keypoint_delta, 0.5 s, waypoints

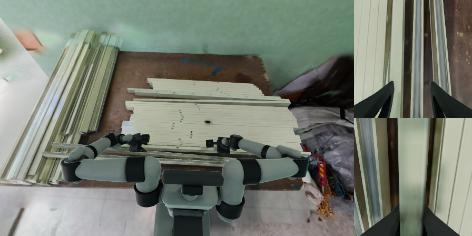R 268 1116 460, -14 99 3, 5 -2 100, 18. L -187 1057 454, 59 81 -4, -5 -1 -100, 43. Camera 1185, 0 85 53, 100 0 0

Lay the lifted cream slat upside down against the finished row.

R502503504500499511499501476 L501510497499502505499501496
